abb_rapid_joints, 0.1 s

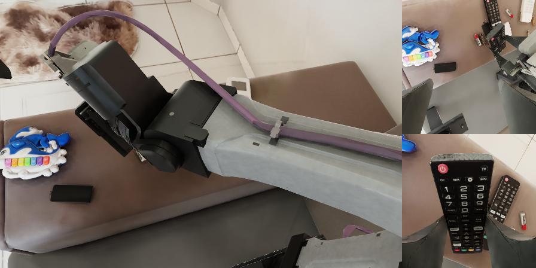R joints 43 88 62 -23 17 0, 317 -7 135, 66 20 -72, 50 -84 22, 45. L joints 4 95 104 -74 33 3, 342 160 272, 38 -53 -76, -23 -85 47, 82. Camera 68 5 578, 39 -26 -88, -30 -94 15
T_ROB_R: MoveAbsJ [42.5,87.5,61.6,-22.9,17.2,0.1], vmax, fine, tool0;
T_ROB_R: g_MoveTo 44.7;
T_ROB_L: MoveAbsJ [3.5,95.5,104.0,-74.1,33.2,3.4], vmax, fine, tool0;
T_ROB_L: g_MoveTo 82.5;

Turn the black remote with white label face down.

T_ROB_R: MoveAbsJ [40.0,77.7,50.7,-11.8,19.0,-13.5], vmax, fine, tool0;
T_ROB_R: g_MoveTo 29.7;
T_ROB_L: MoveAbsJ [-1.1,102.9,112.5,-79.4,37.1,-6.7], vmax, fine, tool0;
T_ROB_L: g_MoveTo 82.4;
